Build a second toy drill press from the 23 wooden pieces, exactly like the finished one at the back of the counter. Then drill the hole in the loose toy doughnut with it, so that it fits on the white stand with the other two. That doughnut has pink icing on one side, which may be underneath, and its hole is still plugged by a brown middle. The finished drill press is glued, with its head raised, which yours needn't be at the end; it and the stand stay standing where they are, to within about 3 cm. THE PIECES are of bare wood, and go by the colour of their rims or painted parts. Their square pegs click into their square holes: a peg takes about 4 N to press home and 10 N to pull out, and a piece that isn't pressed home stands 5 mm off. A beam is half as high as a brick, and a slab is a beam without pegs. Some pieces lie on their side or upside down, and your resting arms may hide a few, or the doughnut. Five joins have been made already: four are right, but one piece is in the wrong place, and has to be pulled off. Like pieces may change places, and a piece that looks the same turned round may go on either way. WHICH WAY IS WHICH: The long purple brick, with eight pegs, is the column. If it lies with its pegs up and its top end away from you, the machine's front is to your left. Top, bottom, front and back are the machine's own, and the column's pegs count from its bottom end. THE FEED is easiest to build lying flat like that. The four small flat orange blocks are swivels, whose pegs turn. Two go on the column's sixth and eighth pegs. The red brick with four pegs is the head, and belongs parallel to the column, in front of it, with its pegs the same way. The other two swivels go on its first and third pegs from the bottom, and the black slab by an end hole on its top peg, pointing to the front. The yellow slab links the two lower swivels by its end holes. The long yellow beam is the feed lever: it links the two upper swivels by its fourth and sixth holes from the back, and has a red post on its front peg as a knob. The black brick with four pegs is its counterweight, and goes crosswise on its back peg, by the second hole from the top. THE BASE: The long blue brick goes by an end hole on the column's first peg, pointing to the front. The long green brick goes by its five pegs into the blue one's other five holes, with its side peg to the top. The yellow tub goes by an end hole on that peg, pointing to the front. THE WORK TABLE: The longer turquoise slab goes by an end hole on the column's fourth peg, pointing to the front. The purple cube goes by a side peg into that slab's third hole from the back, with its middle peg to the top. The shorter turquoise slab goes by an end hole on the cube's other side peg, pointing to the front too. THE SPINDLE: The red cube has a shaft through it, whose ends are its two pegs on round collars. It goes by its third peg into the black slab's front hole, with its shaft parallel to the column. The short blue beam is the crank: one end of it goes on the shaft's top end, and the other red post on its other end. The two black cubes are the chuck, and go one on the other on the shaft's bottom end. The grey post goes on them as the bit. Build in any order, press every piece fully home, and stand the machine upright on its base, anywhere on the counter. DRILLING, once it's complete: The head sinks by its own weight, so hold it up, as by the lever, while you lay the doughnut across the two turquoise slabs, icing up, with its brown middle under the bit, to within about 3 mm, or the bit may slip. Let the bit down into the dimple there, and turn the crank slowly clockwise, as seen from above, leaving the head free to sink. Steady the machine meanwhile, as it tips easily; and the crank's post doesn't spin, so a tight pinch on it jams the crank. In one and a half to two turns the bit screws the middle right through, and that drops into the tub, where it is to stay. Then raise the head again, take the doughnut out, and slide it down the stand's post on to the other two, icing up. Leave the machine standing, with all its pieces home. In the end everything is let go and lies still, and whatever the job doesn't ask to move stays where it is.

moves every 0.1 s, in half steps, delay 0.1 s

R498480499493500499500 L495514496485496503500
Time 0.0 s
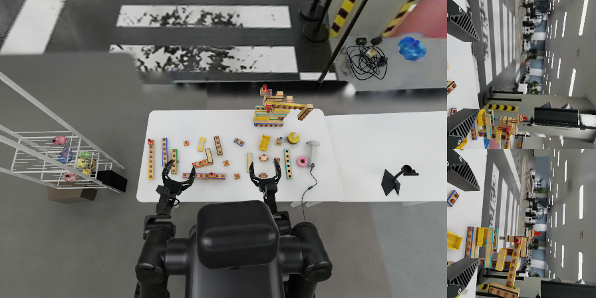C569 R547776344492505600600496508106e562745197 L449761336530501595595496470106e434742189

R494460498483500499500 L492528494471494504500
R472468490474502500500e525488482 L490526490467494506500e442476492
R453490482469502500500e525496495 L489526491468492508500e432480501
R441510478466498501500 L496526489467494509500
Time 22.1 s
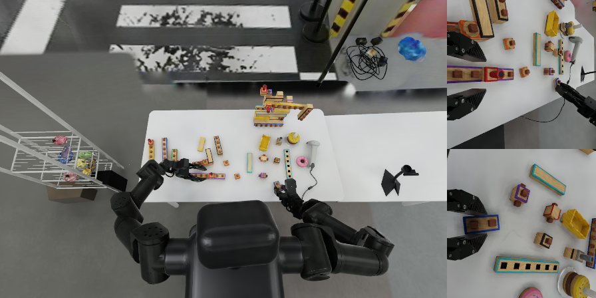C569 R578830315486581558597500523032e628716232 L470820331581559499498500400048e403732264

hold
hold
R498504499499506502490
R498510499499512502490
R498508499500508500490
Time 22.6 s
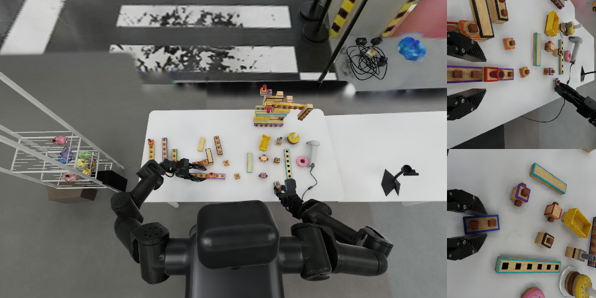C569 R577831315488581557598500521032e628717231 L470820331581559499498500400048e403732264

R500504500
R503502500500500500514
R503502500500500500514
R502500501500500500511
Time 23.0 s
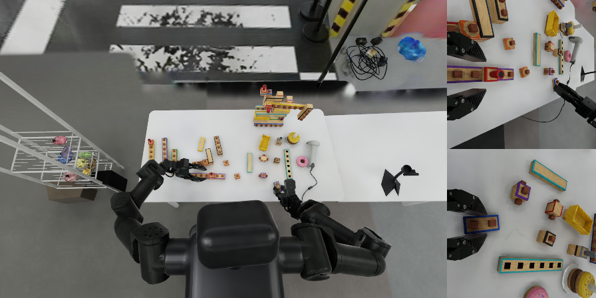C569 R577832315489581558598500519036e627718231 L470820331581559499498500400048e403732264

R500500500500500500505
hold
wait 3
R503482487
R505466475
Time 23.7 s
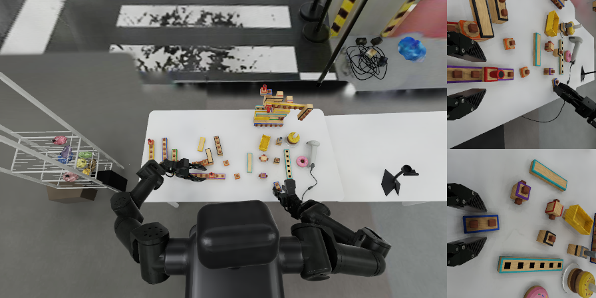C569 R577831314489581558598500519044e627718231 L470820331581559499498500400048e403732264

R478462482498490499500
R450468495498478499500
R434472511498474499505
R432478517500472497505
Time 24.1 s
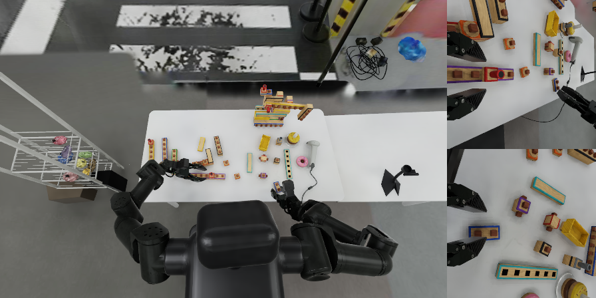C569 R572825311484582555596500528044e630714232 L470820331581559499498500400048e403732264

R438480519501476498500
R438482519498478499500
R431482518498474499500
R435480522500476500500
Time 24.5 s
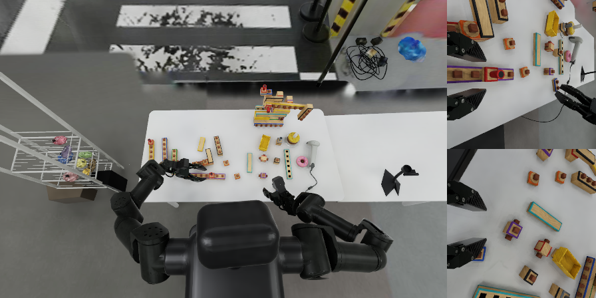C569 R559822313476583550589498545048e627717237 L470820331581559499498500400048e403732264

R440482520501476498500
R434482521501474498500
R436484518500478500500
R437482521498478499500
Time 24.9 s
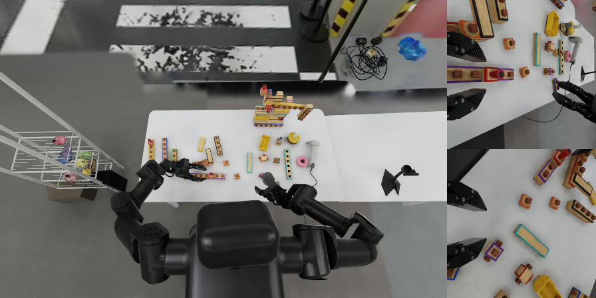C569 R547820316469584544580498560048e623723243 L470820331581559499498500400048e403732264

R432482520500474497500
R438480522501476498500
R438484519498476499500
R434484521500474497500
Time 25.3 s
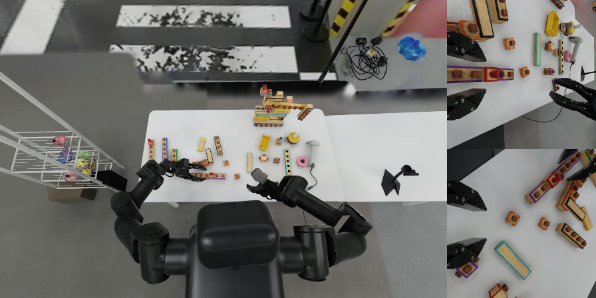C569 R534817319463585537568498574048e618728251 L470820331581559499498500400048e403732264

R440484520501478498500e465522543
R441484519498476499500
R435486517497474497500
R442484520501478498500
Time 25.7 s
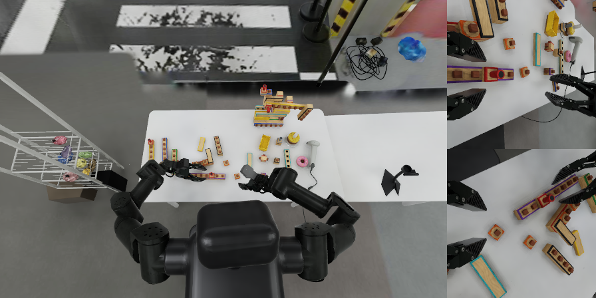C569 R521814322458586528553499585048e610732261 L470820331581559499498500400048e403732264

R441486519501476498500
R439490518498472496500
R441486519500476497500
R442488520501478496500
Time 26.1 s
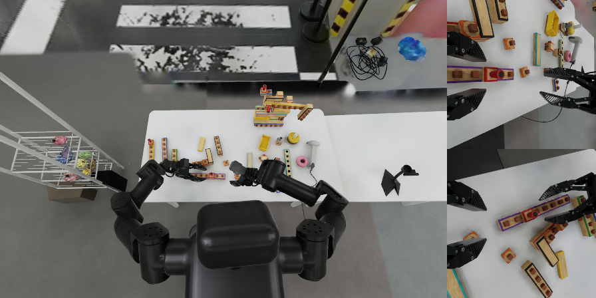C569 R508812324455587519537499593048e602731273 L470820331581559499498500400048e403732264

R436490518500474497500
R442488517500476497500
R448492520500478497500
R445496517500478497500
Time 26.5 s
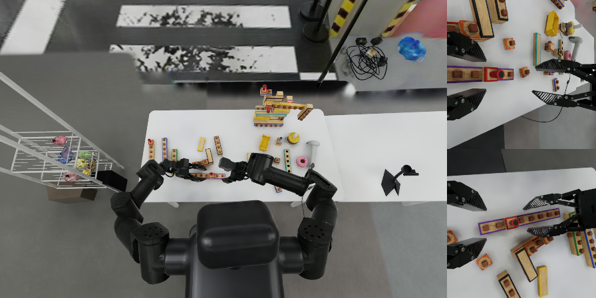C569 R496810327454588510520500598048e592729284 L470820331581559499498500400048e403732264

R451496516500480497500
R473498511500488497500
R481504510501492498500
R478510505501490498500
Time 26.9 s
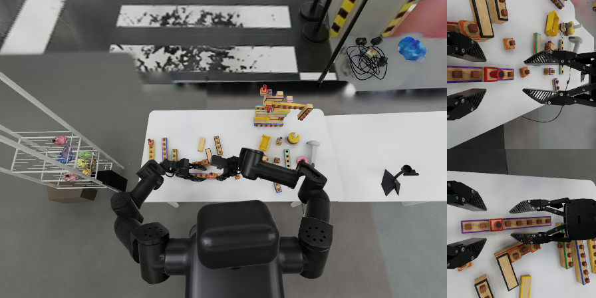C569 R488810329454589504508500600048e584726291 L470820331581559499498500400048e403732264

R476510504498490499500
R482508506498492499500
R491506508
R493508502
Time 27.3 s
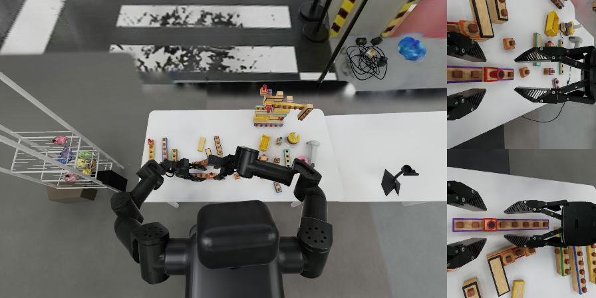C569 R484812330455589500502501600048e580725293 L470820331581559499498500400048e403732264

R494510501
R492512501
R493514499
R496510499
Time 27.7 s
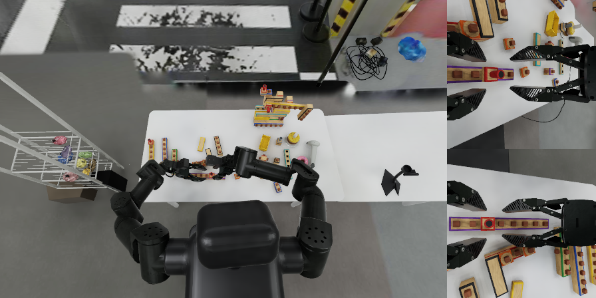C569 R482813330455589500502500600048e578725293 L470820331581559499498500400048e403732264

R500506500
hold
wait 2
R490518500503498500500 L502518501
R483534499 L502534501500498500500
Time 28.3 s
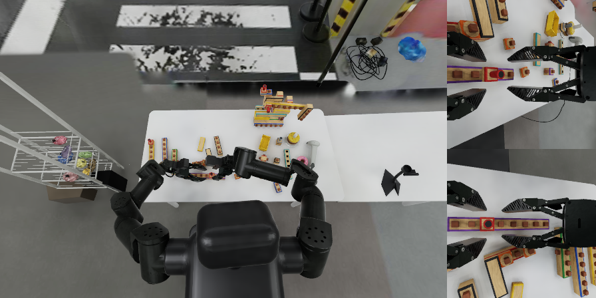C569 R482815331455589501502500600048e577726293 L470820331581559499498500400048e404732265

R484536495 L500538500
R488530498 L496534499
R490526500 L497532497
R488526498 L497530500
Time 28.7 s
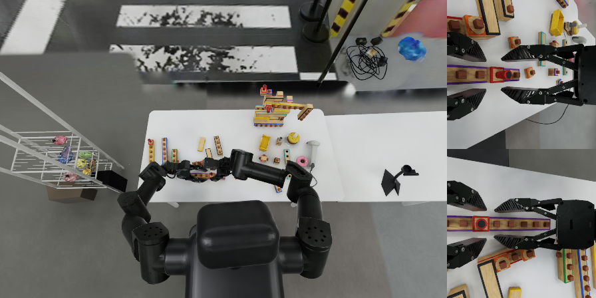C569 R478821330455589501501499600048e573728292 L470827331581559499499500400048e410736267

R491520498 L497522503
R494514498 L497514503
R499506502500500500460 L496506502500498500460
R500502500500500500460 L496502502500500500460
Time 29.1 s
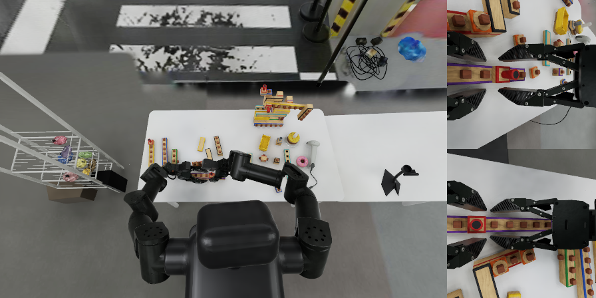C569 R477824330455589501501499600044e570729291 L470831331581559499499500400045e416738269

R500500500500500500460 L499500502500500500460
R500500500500500500470 L500500500500500500470
R500500500500500500470 L500500500500500500470
R500500500500500500470 L500500500502500501470
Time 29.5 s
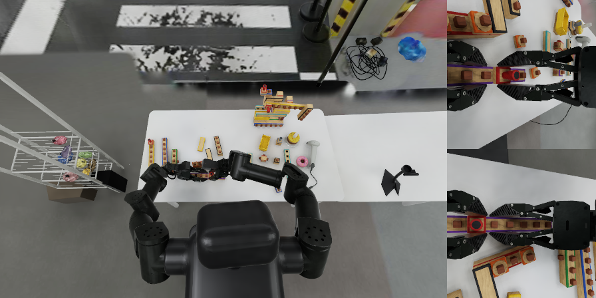C569 R477824330455589501501500600030e570729291 L470831331581559499499500400031e417738270

R500498500 L497504497
R500494500 L497508495499500502490
R502492501 L494510492
R500490500 L490512490497500503490
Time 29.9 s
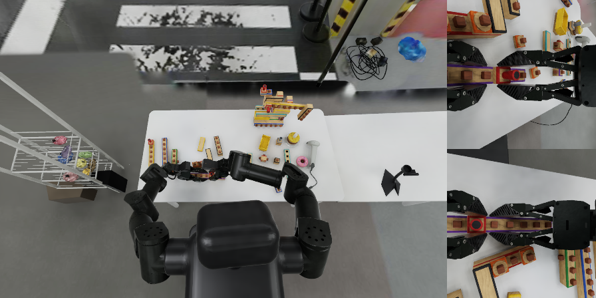C569 R477824330455589501501499600030e570729291 L470831331581559500499501400031e417738270

R497488500 L490512490
R496486502 L489514491
R495482503 L488512493
R495478503 L488510496
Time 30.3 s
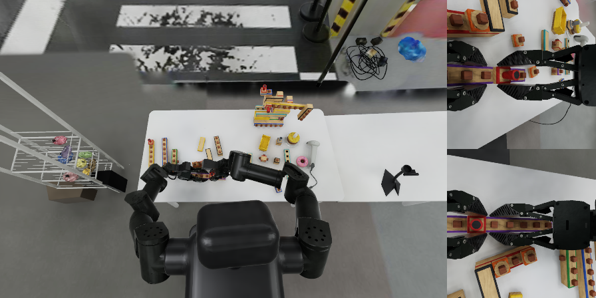C569 R478824329456590501501500600030e571729292 L471830330582558499498501400031e417738270

R492476504 L488508498
R489474504 L487508500
R487472503 L486508501497498503490
R486472501 L486510501
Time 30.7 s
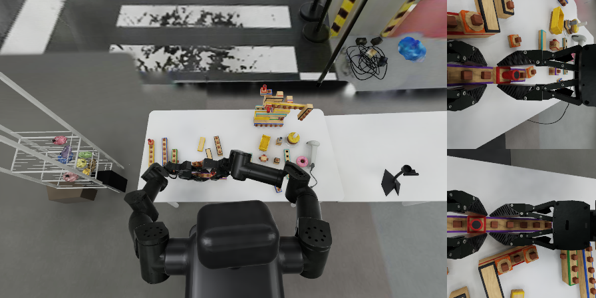C569 R479822330457590501502499600030e572728292 L472829331582557499498501400031e416738270

R486476499 L484514497
R484480497 L483514496498496506490
R481482498 L480516496498496506490
R483484496 L481518495498498506490
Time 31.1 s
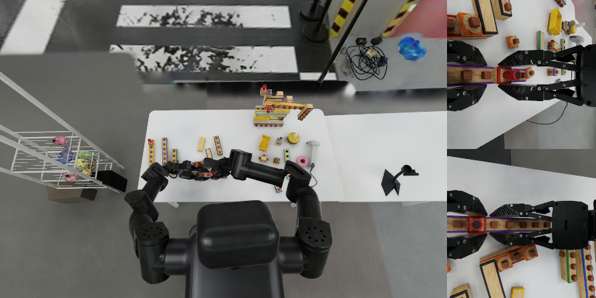C569 R478820330456590501502499600030e572728292 L472829331582558499498501400031e416738270

R496496499 L494504498
R499498502
hold
hold
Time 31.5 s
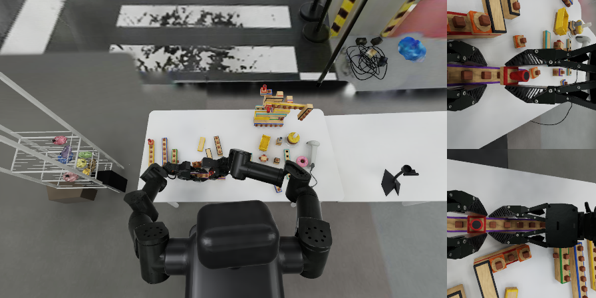C569 R477819330455589501501500600030e572728293 L470831331581559499499500400031e416738270

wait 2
L500500500500500500514
L500500500500500500513
L500500500500500500511
L500500500500500500505
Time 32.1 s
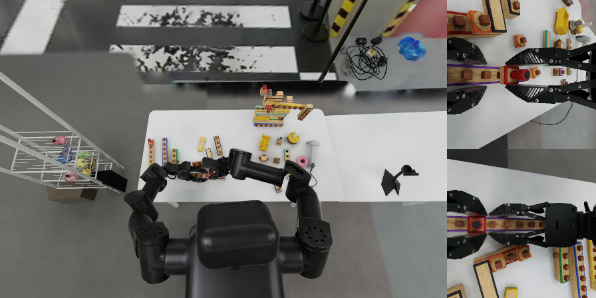C569 R477819330455589501501500600030e572728293 L470831331581559499499500400039e416738270

hold
hold
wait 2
R517490498500506500490 L500480500
R534480497500512500490 L500460500
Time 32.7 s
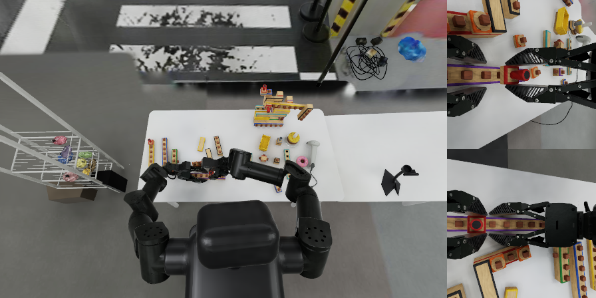C569 R477818330455589501502500600030e573728292 L470830331581559499499500400042e415737269

R555486496500520500490 L503450500
R566494492500524500490 L508454496
R563500489498522499490 L507462498
R563500489499522502490 L506470502498490499500
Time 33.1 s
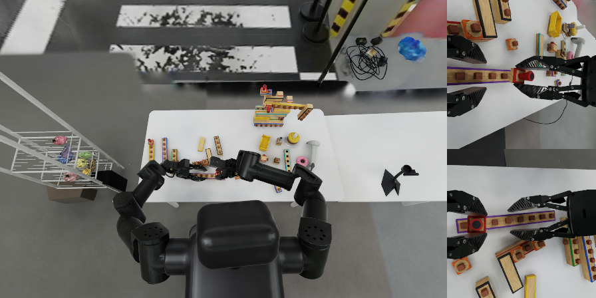C569 R488816330456589508516499599030e583729288 L470822331580559499499500400042e404733265

R567498490499524502490 L508472509498478499500
R570502490498524499490 L508474506500480500500
R564500491500522500490 L511480512499480502500
R569500489500524500490 L514484521497476500500
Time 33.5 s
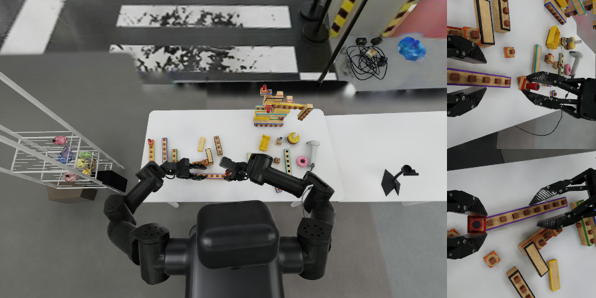C569 R501815329457589515532499595030e593732280 L470817333579560510513500401042e397729260

R569502489500524500490 L513488519498478499500
R567500487500524500490 L512490520498480499507
R573502490500524500490 L511492522497476500507
R569502492500522500490 L512492523499478502505
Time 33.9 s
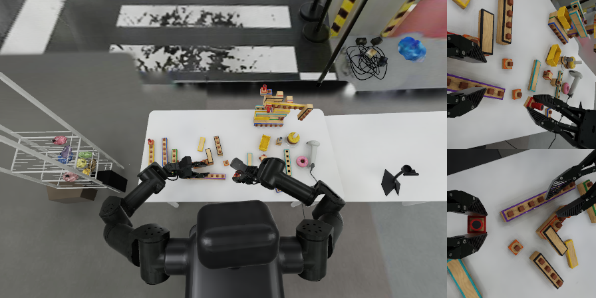C569 R515815327460589523548499588030e601734270 L472815338576561523530498405045e394728257

R569502492498524499490e531508443 L512492520499480502500
R570500490498526499490e528506440 L511492524499476502500
R567502487500524500490 L511492522497478500500e503512487
R571504488500524500490 L514494521498478499500e507514488
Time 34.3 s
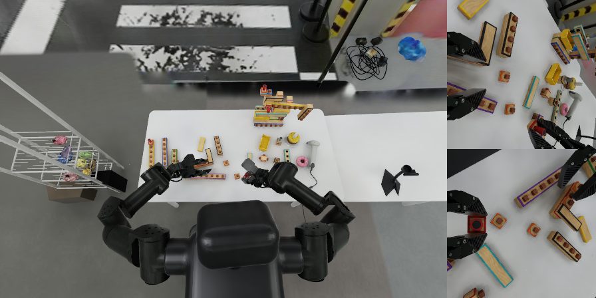C569 R529815326465589529563499578030e608734260 L474814343570562534546498411048e394728255

R574502488500524500490 L514494527500474500500
R570502490498522499490 L516494521497478500500
R567504490498524499490 L516492521498480499500
R572504491500526500490 L514492527500476500500
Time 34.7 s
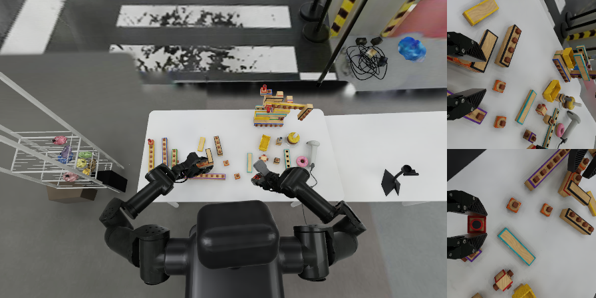C569 R543815325470589534575500566030e614732250 L475814348563563545560497420048e395730254

R571504488500524500490 L512496523497478500500
R571504488498524499490 L516494521498480499500
R573504490498524499490 L514494527500476500500
R570506490500522497490 L515494523498478499500
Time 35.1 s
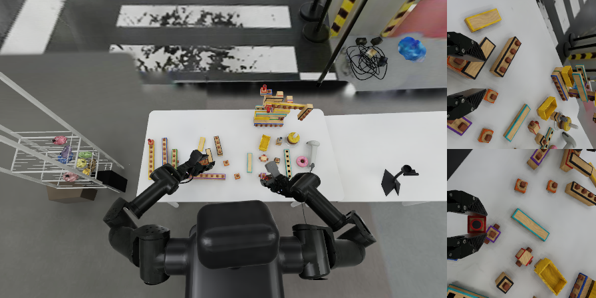C569 R556815323476589539586500552030e619729241 L477813353553565555573497432048e398733254

R571510488500524497490e511488455 L515494525497476500500
R573514487500526500490e508490452 L512496530499472502500
R559512488500520500490 L518494522498480499500
R541522487498514499490 L515496523498476499500
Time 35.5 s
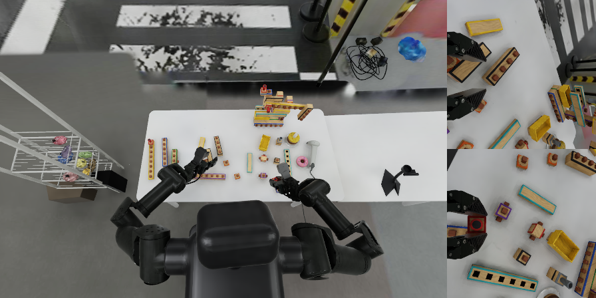C569 R570817322483589543593500537030e621727233 L479813358542566563584497446048e404738255

R533532494498514499490 L511496534497468500500
R521536494498510499490 L518496535497466500500
R508534494 L515496538497466500500e572536507
R499520494 L517498537497466500500e576534508
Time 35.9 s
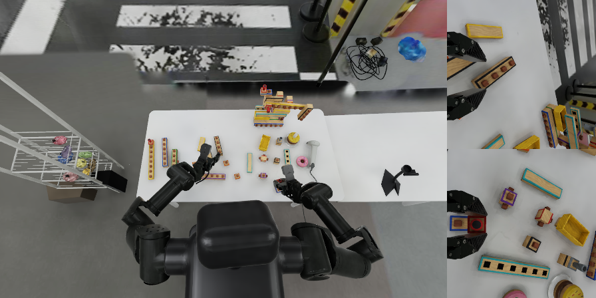C569 R575822322487589544596499529030e621727230 L481812365526567569594498467048e414743257

R499508494 L515500535497464500500
L513502534497464500500
L515502535496464499500
L514502537497464500500
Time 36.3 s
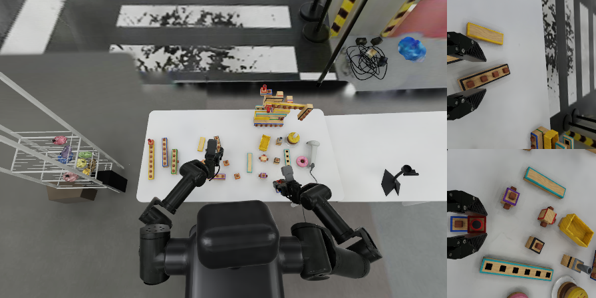C569 R575824321487589544596500529030e620728230 L484813372506569572600499492048e430748260

L514504537497466500500
L511504522498480499500
L504510514498484499500e524490525
L498518512499480502500e524488527
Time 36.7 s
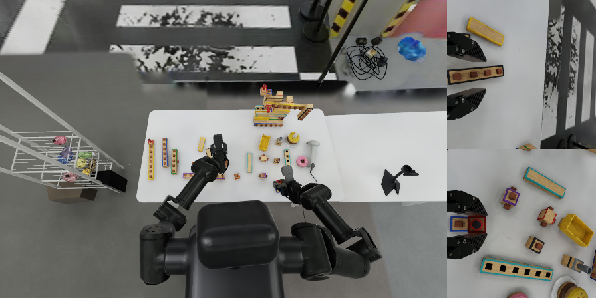C569 R575824321487589544596500529030e620728230 L486814377492570571599499512048e443749264

L507516511499482502500
L511510506497488500500
L503510503
L499510504e493492515
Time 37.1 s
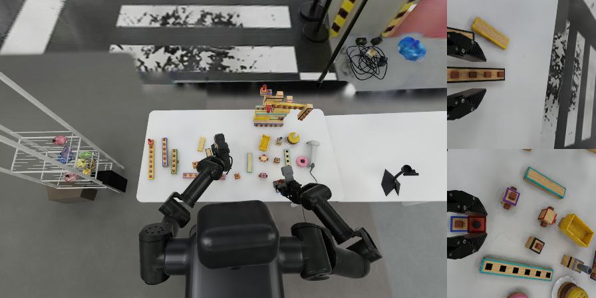C569 R575824321487589544596500529030e620728230 L486817379484571569597501523048e448747268

L500514503e487490516
L497512503
L500510500
L502504501
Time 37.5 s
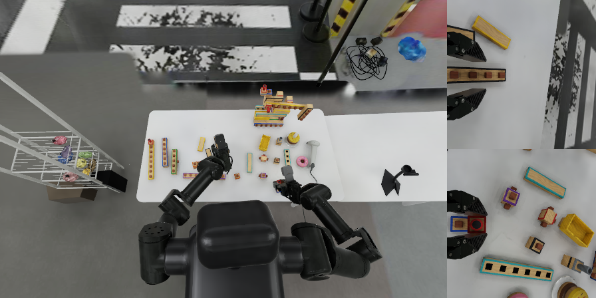C569 R575824321487589544596500529030e620728230 L486819379483571568597501523048e447746270

hold
L504498501
L504500501
L504500501
hold
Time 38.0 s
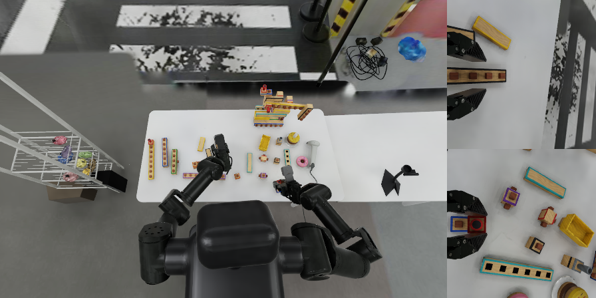C569 R575824321487589544596500529030e620728230 L486820379483571568597501523048e447746270

hold
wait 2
R500504497
R501506496
R498508496
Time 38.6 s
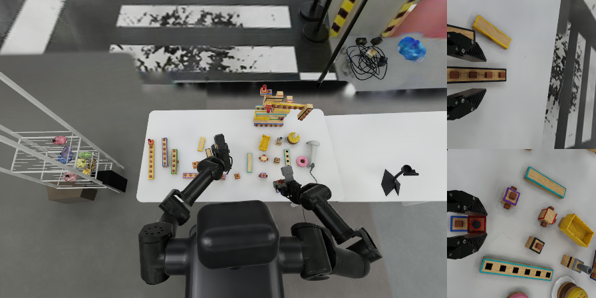C569 R575824321487589544596499529030e620728230 L486820379483571568597500523048e447746270

R500508497
R498504499
R499502502
R499504502
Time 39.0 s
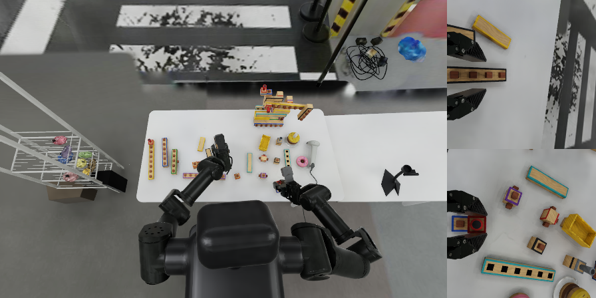C569 R576825320488589544596499529030e620728230 L486820379483571568597500523048e447746270

R497504500
R497504500
hold
R499502502
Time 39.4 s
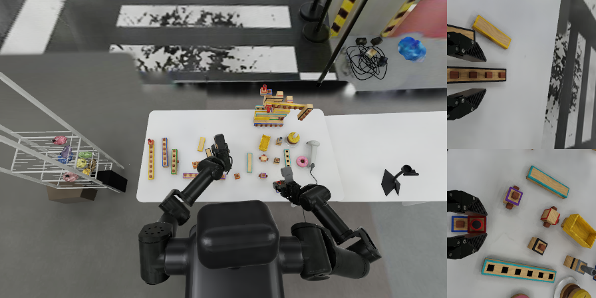C569 R575826320488589544596499529030e620728230 L486820379483571568597500523048e447746270

R497504503
R497506503
R499506502
hold
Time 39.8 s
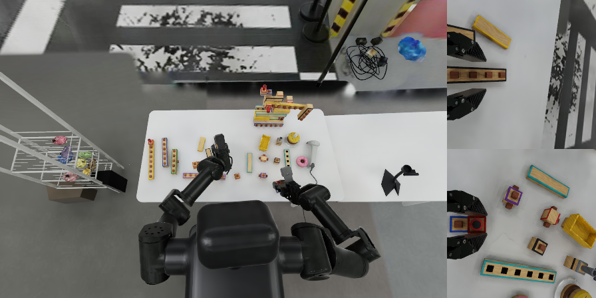C569 R575826321488589543596499529030e619729230 L486820379483571569597500523048e447746270

hold
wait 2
R500504500
R501508498
R500510497
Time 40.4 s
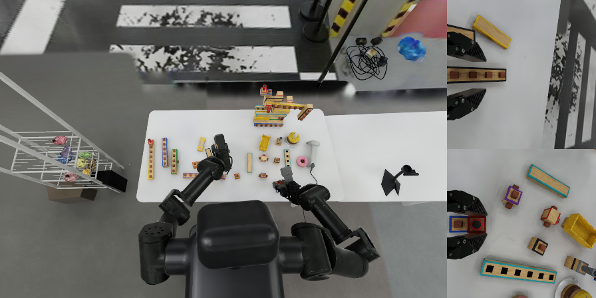C569 R575827321487589544596499529030e619729230 L486820379483571569597500523048e447746270

R501510496
R501510493
R501508493496500499490
R502508491
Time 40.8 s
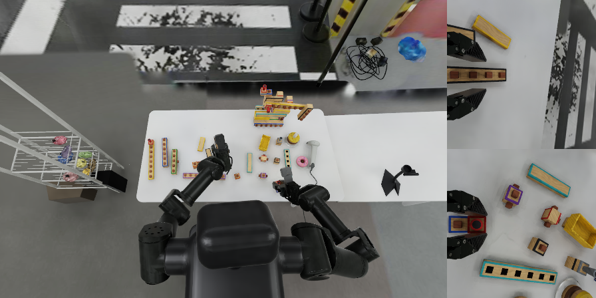C569 R575828321487589544596499529030e619729230 L486820379483571569597500523048e447746270

R502508491
R501508493
R500500500
hold
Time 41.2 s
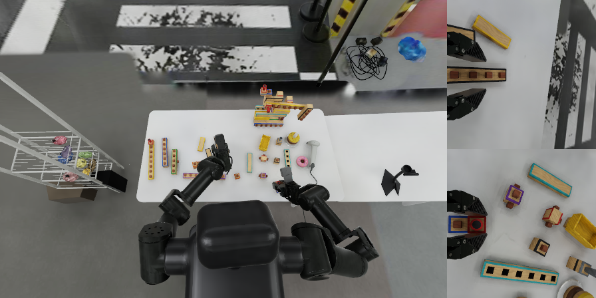C569 R575828321487589543596499529030e619730231 L486820379483571569597500523048e447746270

hold
hold
hold
R500502497502500501514
R500502497502500501513
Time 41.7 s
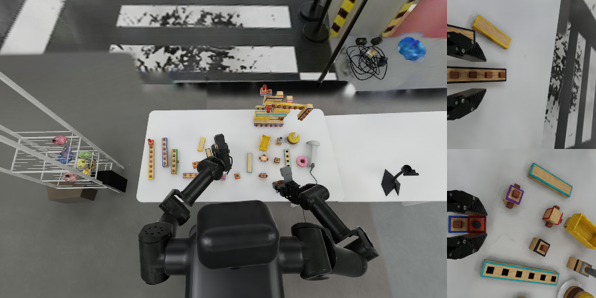C569 R575828321487589543596500529030e618730231 L486820379483571569597500523048e447746270

R501502498500500500511
R502498501500500500506
hold
hold
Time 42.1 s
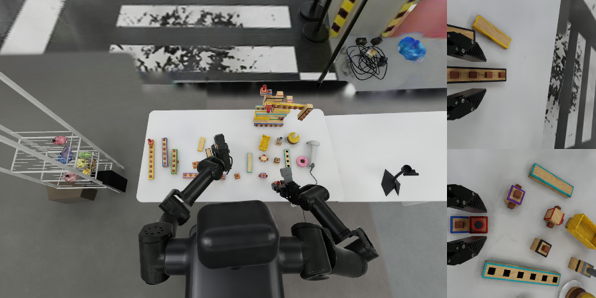C569 R575829320487590542596500529042e619730230 L486820379483571569597500523048e447746270

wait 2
L500514500503500500500
L499526502
L498532496
L498528496
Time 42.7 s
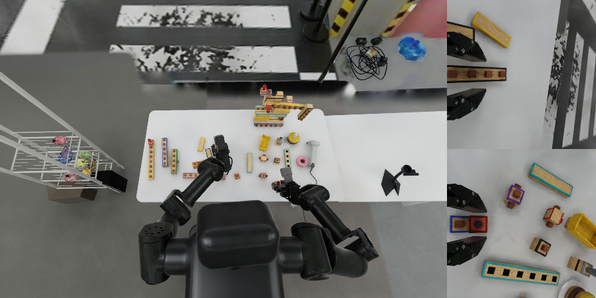C569 R575829320487589543596500529042e619730230 L486823380484570570597500523048e448746270

L500524497e503492513
L500522497e502490517
L496516502
L494512501
